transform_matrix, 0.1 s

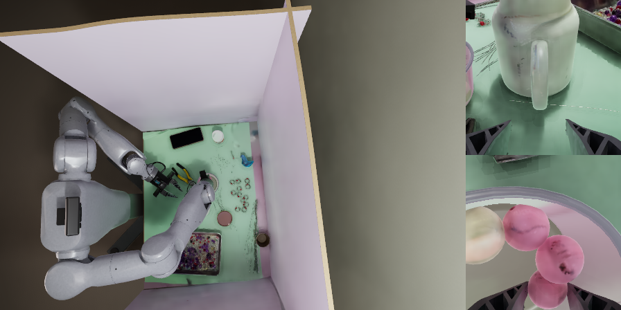R 408 111 24, 4 32 -95, -22 93 30, 23. L 259 52 61, 65 -55 -53, -65 -76 0, 35. Camera 536 47 1418, 0 13 -99, 100 -5 -1
right matrix: -0.974 -0.222 0.042 0.408 -0.198 0.928 0.316 0.111 -0.109 0.299 -0.948 0.024; gripper: 0.023
left matrix: 0.400 -0.646 0.650 0.259 -0.340 -0.763 -0.549 0.052 0.851 -0.001 -0.525 0.061; gripper: 0.035

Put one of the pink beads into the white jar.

right matrix: -0.974 -0.222 0.042 0.407 -0.199 0.929 0.313 0.109 -0.109 0.296 -0.949 0.023; gripper: 0.000
left matrix: 0.400 -0.647 0.649 0.259 -0.340 -0.763 -0.550 0.052 0.851 -0.001 -0.525 0.061; gripper: 0.036
